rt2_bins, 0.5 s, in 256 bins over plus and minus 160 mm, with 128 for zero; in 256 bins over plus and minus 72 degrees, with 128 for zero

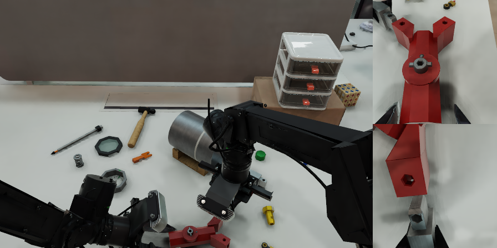R 385 -101 24, 0 0 -100, 57 82 0, 18. L 289 35 21, 13 -86 -49, -99 -16 1, 49. Camera -43 1 606, 77 0 -63, 0 -100 0

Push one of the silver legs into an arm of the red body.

0 128 128 128 128 128 128 255 127 127 128 128 128 128 255
